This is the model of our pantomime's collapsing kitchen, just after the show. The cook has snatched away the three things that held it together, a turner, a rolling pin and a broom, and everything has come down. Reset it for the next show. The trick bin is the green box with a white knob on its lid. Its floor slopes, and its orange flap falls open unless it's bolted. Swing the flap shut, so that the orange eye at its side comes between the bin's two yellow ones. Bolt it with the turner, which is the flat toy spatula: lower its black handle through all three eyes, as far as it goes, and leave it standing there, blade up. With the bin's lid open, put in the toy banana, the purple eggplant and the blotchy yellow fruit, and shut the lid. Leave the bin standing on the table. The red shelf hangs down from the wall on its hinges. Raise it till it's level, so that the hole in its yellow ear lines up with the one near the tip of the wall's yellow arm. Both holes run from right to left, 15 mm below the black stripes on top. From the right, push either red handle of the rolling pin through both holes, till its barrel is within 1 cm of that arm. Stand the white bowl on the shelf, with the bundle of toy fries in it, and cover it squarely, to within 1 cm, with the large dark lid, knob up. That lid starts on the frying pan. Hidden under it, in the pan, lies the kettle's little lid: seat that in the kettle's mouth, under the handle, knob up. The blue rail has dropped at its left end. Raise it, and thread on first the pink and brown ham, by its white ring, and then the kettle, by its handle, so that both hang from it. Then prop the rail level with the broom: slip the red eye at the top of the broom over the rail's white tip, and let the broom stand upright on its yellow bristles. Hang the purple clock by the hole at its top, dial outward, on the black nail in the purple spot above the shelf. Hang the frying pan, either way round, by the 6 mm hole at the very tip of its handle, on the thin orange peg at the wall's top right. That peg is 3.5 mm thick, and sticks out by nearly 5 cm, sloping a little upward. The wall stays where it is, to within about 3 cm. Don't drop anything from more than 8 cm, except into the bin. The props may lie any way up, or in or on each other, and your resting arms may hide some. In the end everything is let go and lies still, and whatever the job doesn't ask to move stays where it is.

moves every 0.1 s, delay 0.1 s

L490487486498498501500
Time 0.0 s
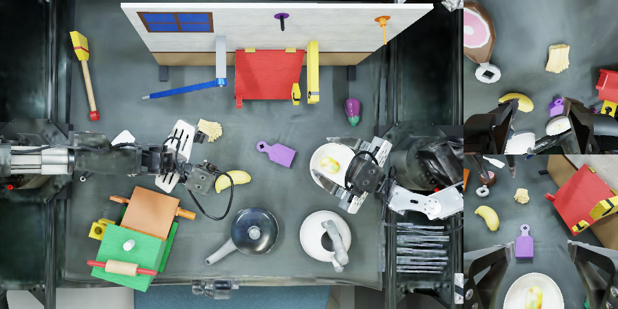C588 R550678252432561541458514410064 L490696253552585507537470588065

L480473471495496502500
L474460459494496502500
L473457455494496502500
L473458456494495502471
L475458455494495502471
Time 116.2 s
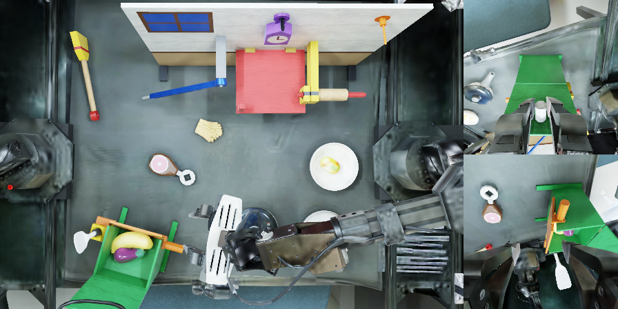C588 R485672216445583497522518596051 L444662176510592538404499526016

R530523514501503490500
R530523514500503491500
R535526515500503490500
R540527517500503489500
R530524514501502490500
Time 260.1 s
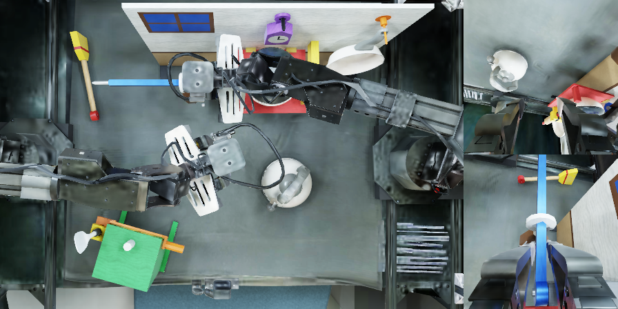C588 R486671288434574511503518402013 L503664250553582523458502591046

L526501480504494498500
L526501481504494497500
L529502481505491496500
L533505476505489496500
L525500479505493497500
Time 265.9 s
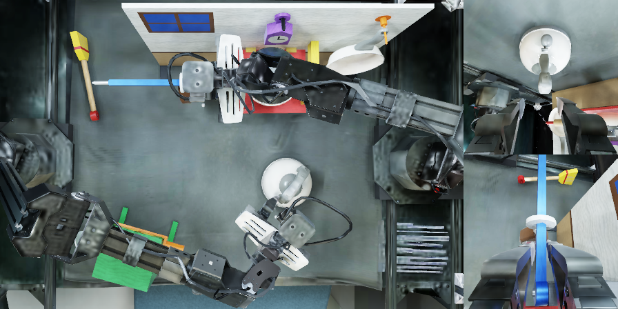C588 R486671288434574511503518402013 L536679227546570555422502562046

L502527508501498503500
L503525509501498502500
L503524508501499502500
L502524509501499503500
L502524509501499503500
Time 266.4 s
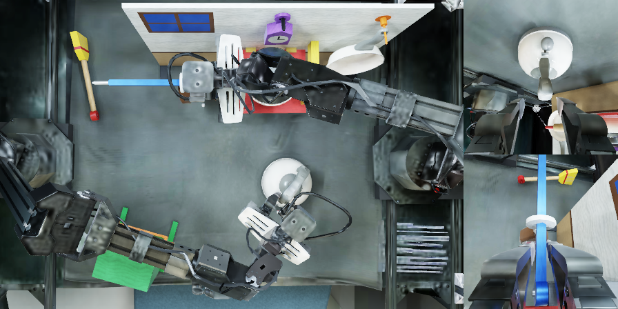C588 R486671288434574511503518402013 L538683229546570555422502562046

L501523508501498503500
L500520507501498503500
L499517505501499503500
L499514505
L499514504
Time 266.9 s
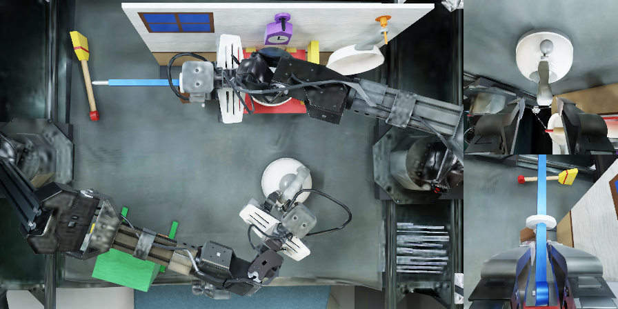C588 R486671288434574511503518402013 L538685229545570556421502562046

L499514504
L499512504
L499509503
L499504501
L499503500
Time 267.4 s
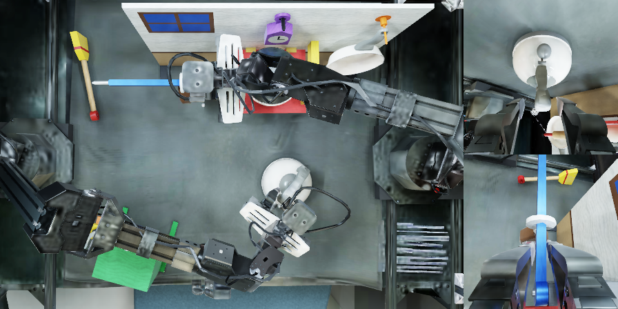C588 R486671288434574511503518402013 L538688231543570556421500561046

L499503500
hold
hold
hold
L500501500500500500460
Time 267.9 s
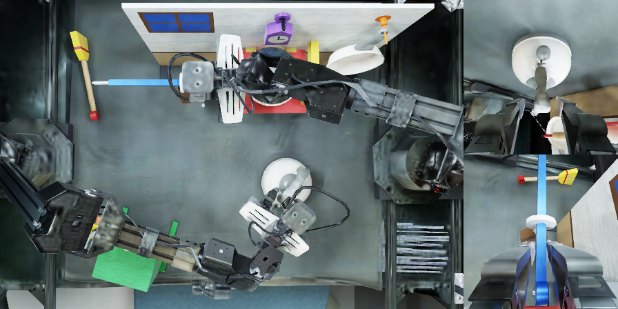C588 R486671288434574511503518402013 L538688231543570556421500561046

L500500500500500500460
L500499499500500500468
L500499499500500500477
L500500500500500500477
L500500499500500500477
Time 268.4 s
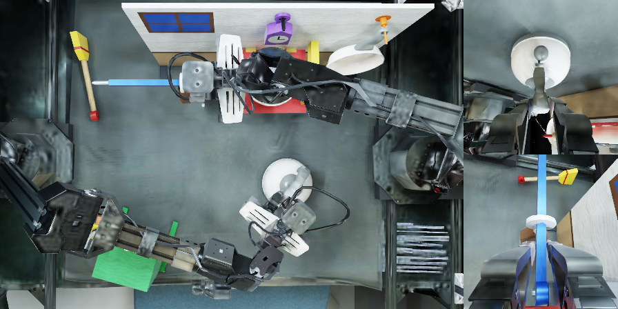C588 R486671288434574511503518402013 L538688231543570557421500561024

L501499499
hold
hold
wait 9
L500480499
L500460500
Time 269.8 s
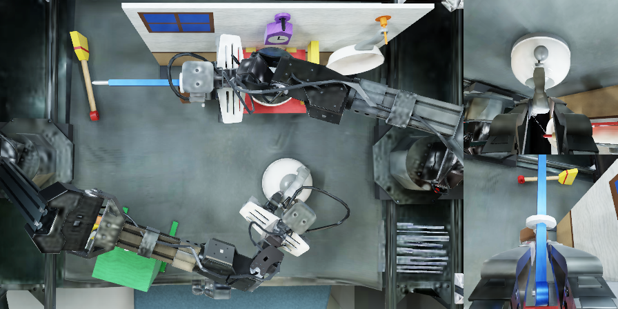C588 R486671288434574511503518402013 L538688230542571556421499561024

L484449506500496500490
L467446510499493500490
L459454513499491500490
L456466513499491500490
L456479511499491501490
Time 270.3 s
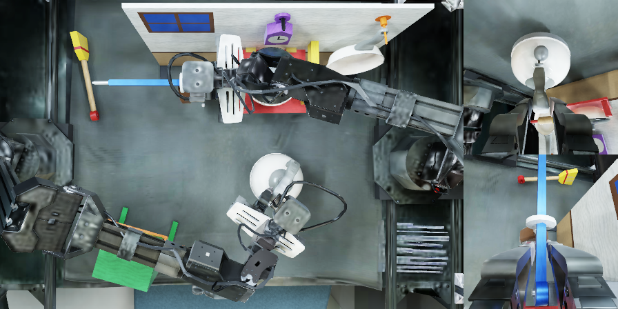C588 R486671288434574511503518402013 L528674234535572560416497554024

L467483507499494501490
L467484508500494500490
L462486509500494501490
L457486512500493501490
L466487508500495500490
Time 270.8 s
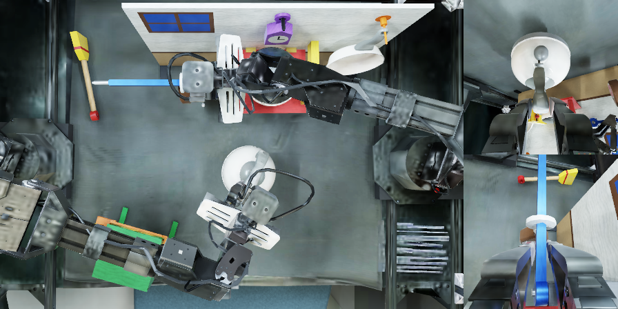C588 R486671288434574511503518402013 L513671238526574562411494545024

L465489509500494500490
L461491510500493501490
L456490512500492501490
L466492509500495501490
L466493509500495501490
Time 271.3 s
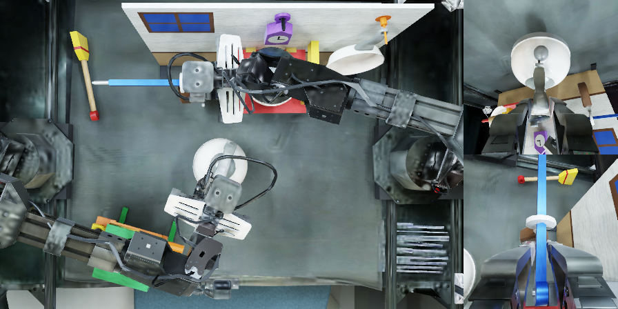C588 R486671288434574511503518402013 L497668243518575564406493535024

L462494510500494501490
L456493512500493501490
L465494509500495501490
L465496509501495501490
L461497511501494501490
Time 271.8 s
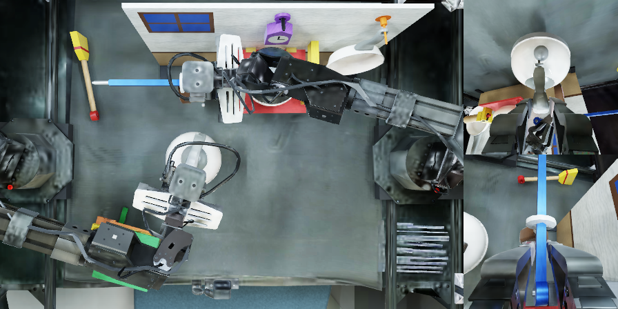C588 R486671288434574511503518402013 L483666247512575565404492526024

L456497513501493501490
L466498510501495501490
L465498510501495501490
L461500511501495502490
L456499513500494502490
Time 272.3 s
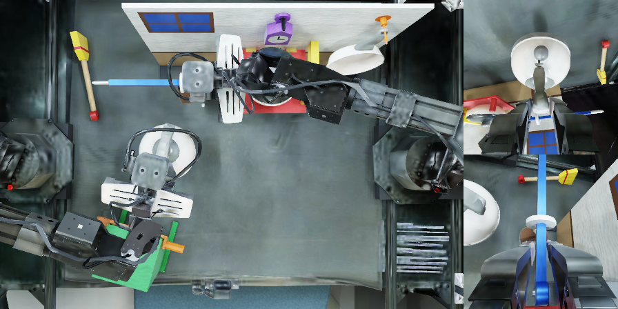C588 R486671288434574511503518402013 L467664251506576565402492518024

L466500511501495502490
L465501511501495502490
L461502512501495502490
L456501514501494501490
L466502511501495501490
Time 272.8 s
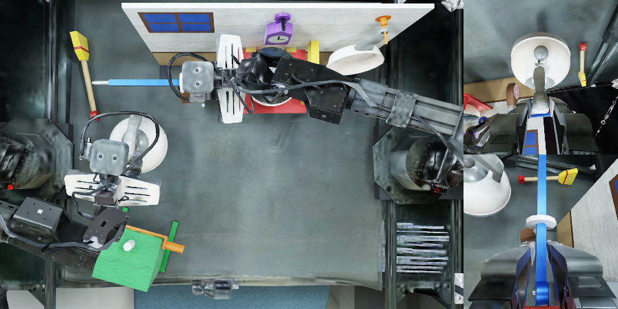C588 R486671288434574511503518402013 L452663256501576565401493510024

L467503513501496502490
L463504516502495502490
L458503519502494501490
L467503516502495502490
L473503522503496501490
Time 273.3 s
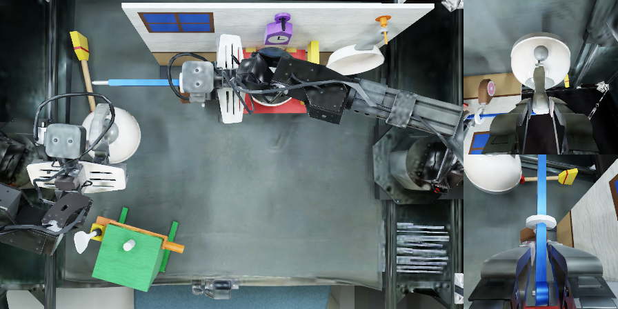C588 R486671288434574511503518402013 L438662261498577564400494503024

L475504530504496500490
L474504537505495500490
L480504529504496501490
L490504527505498501490
L497503525505500501490
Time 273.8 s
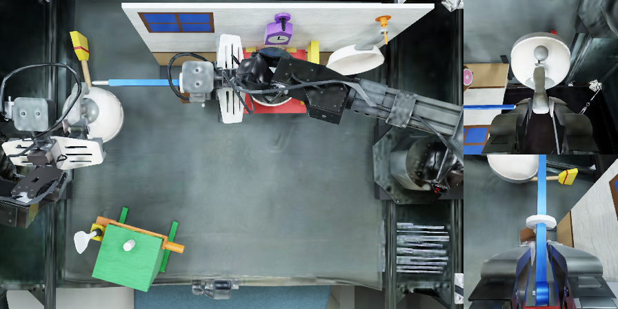C588 R486671288434574511503518402013 L431662271497575566400498498024

L500503525505500501490
L499504521504500501490
L499504518504500501490
L498504515503500502490
L498504513503500502490
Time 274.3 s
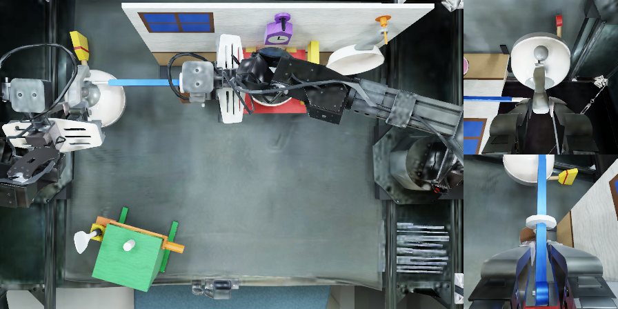C588 R486671288434574511503518402013 L431662279500573569400501499024

L498504512503499502490
L499505512503500502490
L498505512503500503490
L498504510503500503490
L497505506502499503490
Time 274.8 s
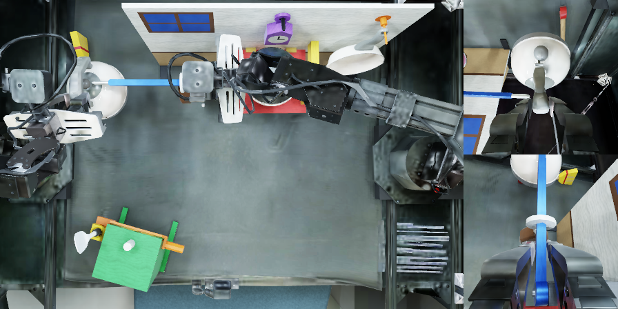C588 R486671288434574511503518402013 L432661282501572570400503499024

L497505504502500504490
L496505504502500504490
L496505504502500504490
L497505503502499503490
L498504502501499503490
L498503501
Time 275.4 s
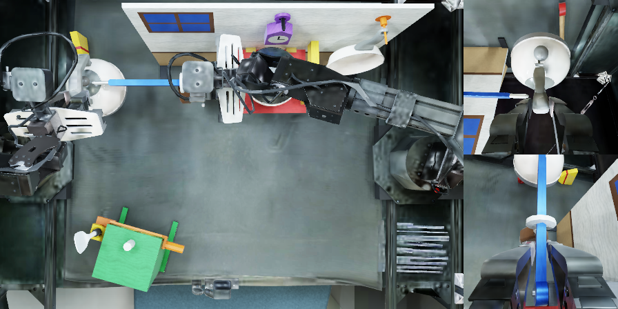C588 R486671288434574511503518402013 L431662283500571571400501499024

L499502501
hold
hold
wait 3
L513500501499500500490
L525500501497500500490
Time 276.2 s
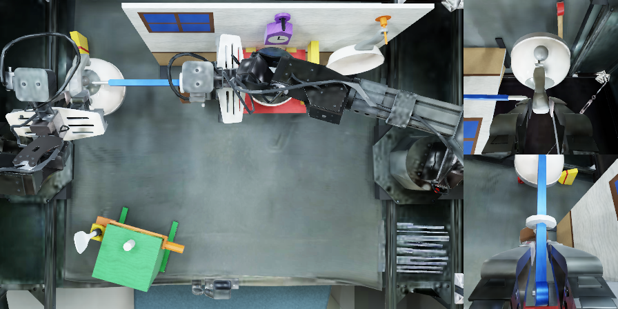C588 R486671288434574511503518402013 L432663284498570571400499498024

L537498500497500498490
L543497499
L545497498
L542497499
L531496499
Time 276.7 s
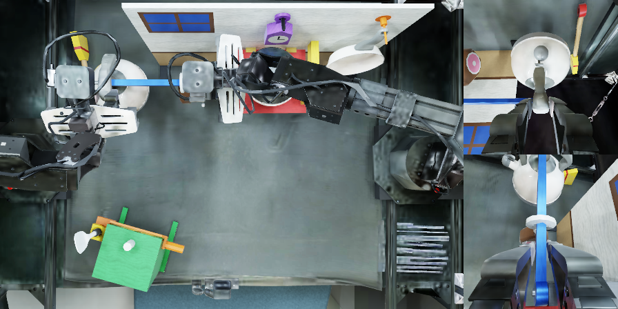C588 R486671288434574511503518402013 L447664284497572570400498498024

L527495499
L524495499
L523495499
L520494500
L517494500
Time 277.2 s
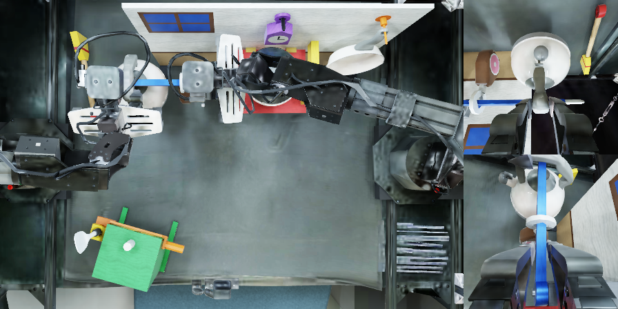C588 R486671288434574511503518402013 L456665284497572570400498498024

L513493500
L511495499
L511496499
L512497499
L512498499
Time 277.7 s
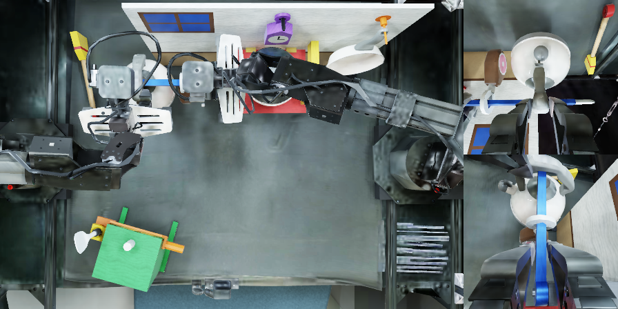C588 R486671288434574511503518402013 L460665285497572570400497498024

L510497499
L507496498499500497490
L505496498
L505496498
L505496498
L504496498
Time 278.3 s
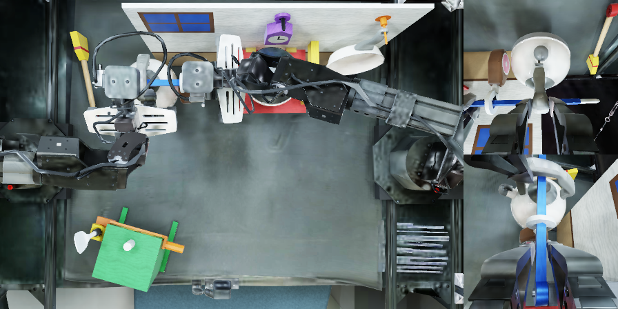C588 R486671288434574511503518402013 L461665285497572570400498498024

L503496498
L502496499
L501497499
L501498500
L500498500
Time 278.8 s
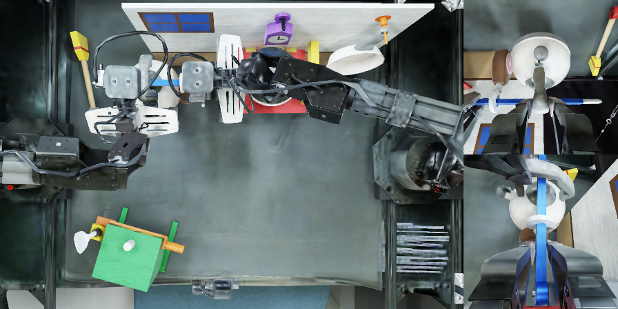C588 R486671288434574511503518402013 L462665284498572569400499498024

hold
L500499500500500500518
L500499500500500500518
L500499500500500500515
hold
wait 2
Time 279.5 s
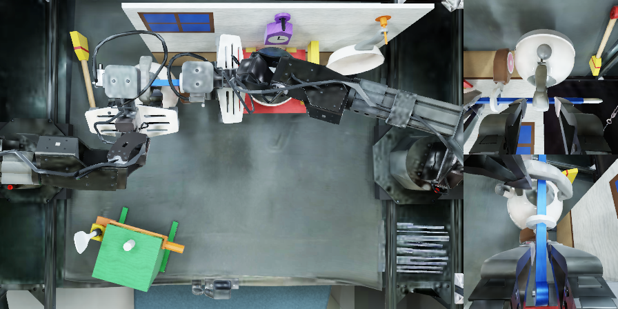C588 R486671288434574511503518402013 L462665284498572569400500498040

hold
L500485486
L500471473
L487475470498501501500
L473486474496501502500
L472495484497500502500
L471511496497499503500
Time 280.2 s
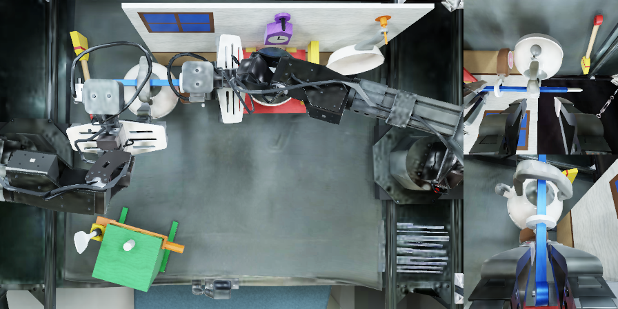C588 R486671288434574511503518402013 L456655276498574567400501496040

L469524503497499504500
L466531508496498504500
L474524507497498504500
L477528509498497503500
L477533510498497503500
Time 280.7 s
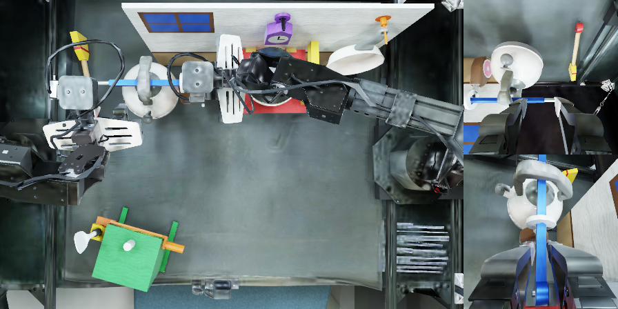C588 R486671288434574511503518402013 L446663277495577564400498495040

L475539512498496503500
L479530510498497503500
L479531508499498502500
L477535508498497502500
L474540509498497502500
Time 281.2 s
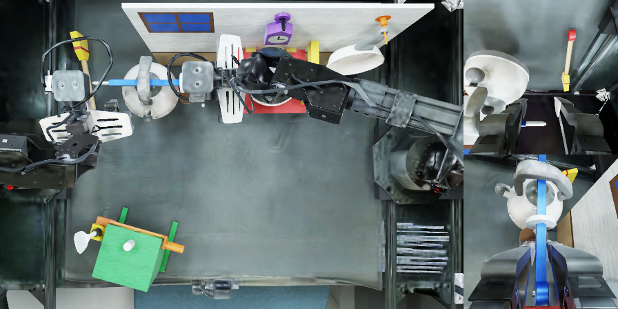C588 R486671288434574511503518402013 L438675281493579561400498491040

L478531508499497503500
L478531507499497502500
L476535507499497501500
L473539507499497501500
L478531505
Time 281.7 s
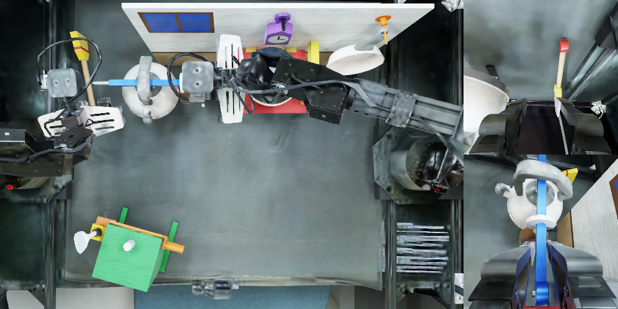C588 R486671288434574511503518402013 L431687284492580559401500486040

L480527504499498502500
L480525504
L479524504500498502500
L481522502499499503500
L483520502499499504500
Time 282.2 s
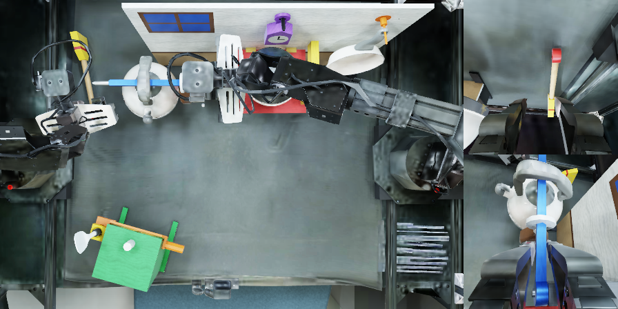C588 R486671288434574511503518402013 L425696285493581559401503484040

L484517501499499504500
L485515501500499503500
L486514501500499503500
L486514501499499504500
L485515501499499504500
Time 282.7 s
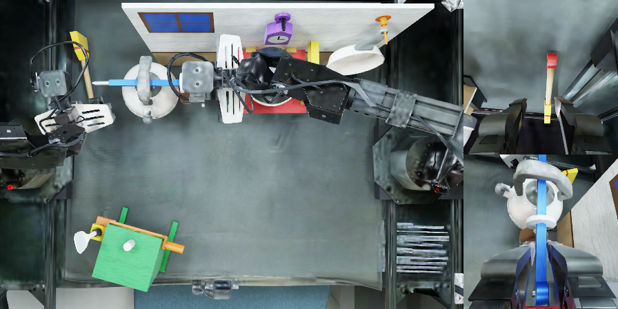C588 R486671288434574511503518402013 L422699286493581558402504483040

L486513500499499504500
L488510500499499504500
L489509499499500504500
L489508499500500504500
L489508499500500505500
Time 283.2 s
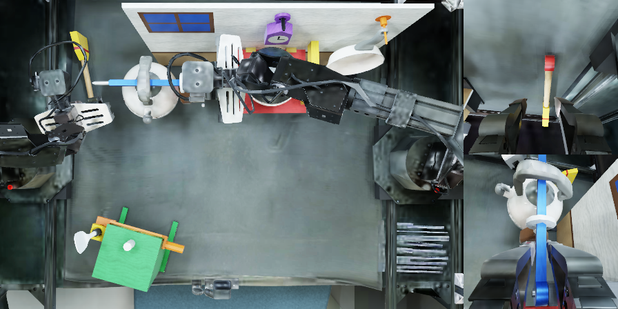C588 R486671288434574511503518402013 L421701286493581558402504482040

L489507499500500505500
L492505500500500503500
L495503499
L498502500
hold
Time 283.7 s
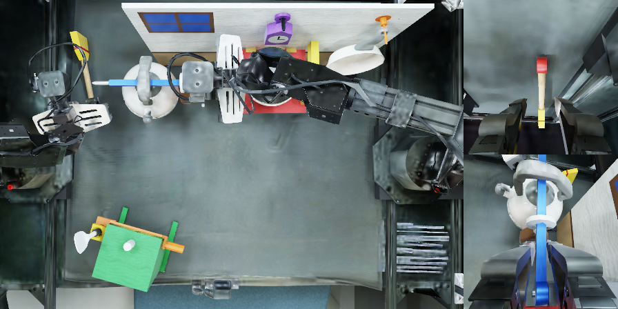C588 R486671288434574511503518402013 L419702286490581558402501482040

hold
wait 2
L499509503
L499516507
L499519509
L499512506
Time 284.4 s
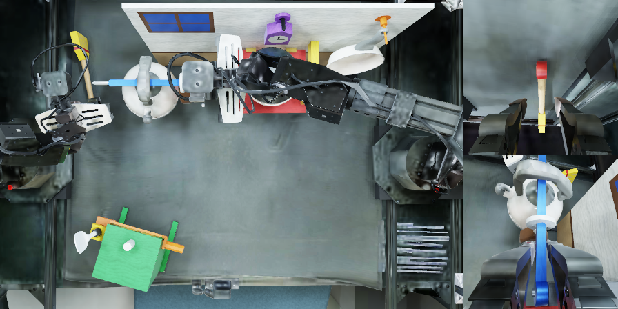C588 R486671288434574511503518402013 L419707288490581558402501482040

L498510505
L498510505
L498510505
L498508504
L498508504
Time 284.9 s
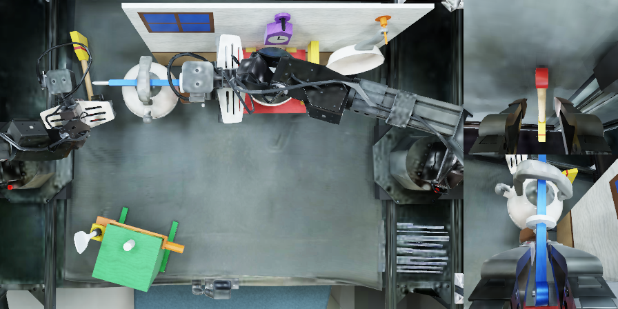C588 R486671288434574511503518402013 L419711290491581558401501483040

L499508504
L499508504
L498506503
L498503502
L498500501
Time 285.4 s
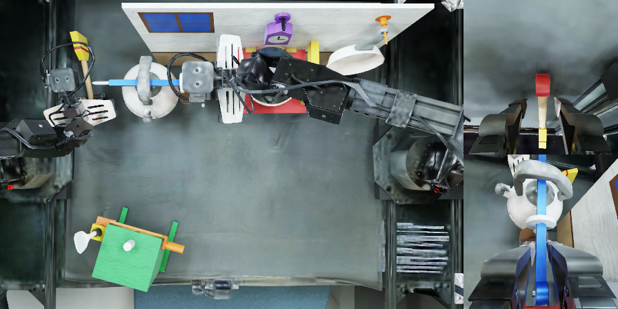C588 R486671288434574511503518402013 L419714291491581558401501483040

hold
L498500501
L498500501
hold
L499499500500500501460
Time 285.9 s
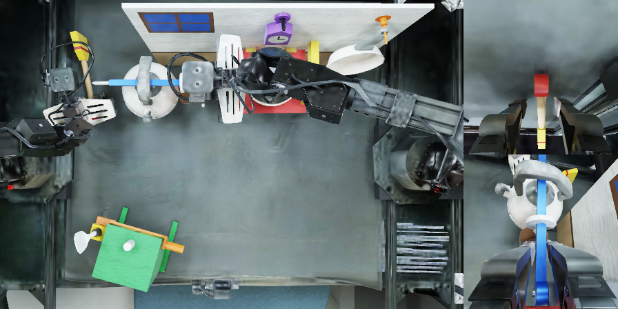C588 R486671288434574511503518402013 L418714291490581558402501483040

L500499500500500500460
L501499500500500500474
L501500500500500500489
L501499500500500500489
L501500500500500500489
hold
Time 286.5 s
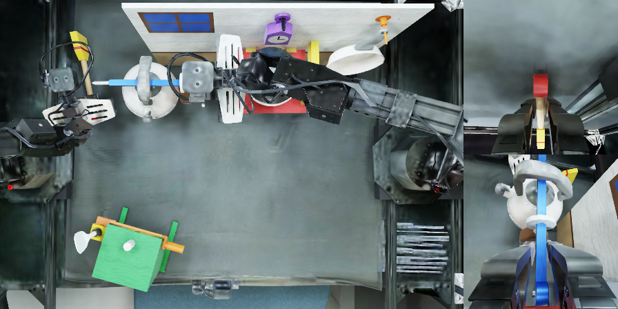C588 R486671288434574511503518402013 L418714291490581558402500482011

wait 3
L501485500
L501470500
L503464501
L503462500501503503490
L502460499501508507490
